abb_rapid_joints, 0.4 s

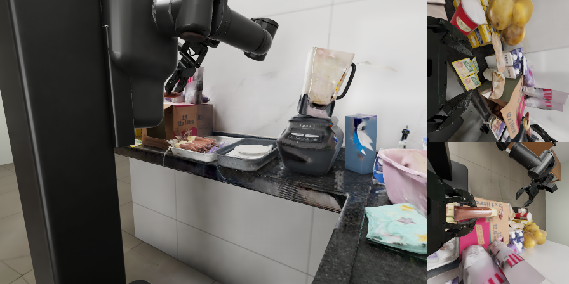R joints -85 -13 67 -107 -89 73 -3, 327 193 271, -1 63 -78, 100 0 -1, 36. L joints 20 21 67 -110 -4 28 -96, 264 545 161, 72 -41 -57, -48 -88 3, 95. Camera -508 -643 299, 79 57 -21, 58 -81 0
T_ROB_R: MoveAbsJ [-84.8,-13.1,66.6,-106.8,-89.2,72.8,-3.2], vmax, fine, tool0;
T_ROB_R: g_MoveTo 36.3;
T_ROB_L: MoveAbsJ [19.6,21.5,66.8,-109.7,-4.4,28.2,-95.5], vmax, fine, tool0;
T_ROB_L: g_MoveTo 94.6;

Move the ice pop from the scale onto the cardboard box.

T_ROB_R: MoveAbsJ [-86.6,-9.1,73.8,-102.7,-85.1,67.1,-0.4], vmax, fine, tool0;
T_ROB_R: g_MoveTo 0.0;
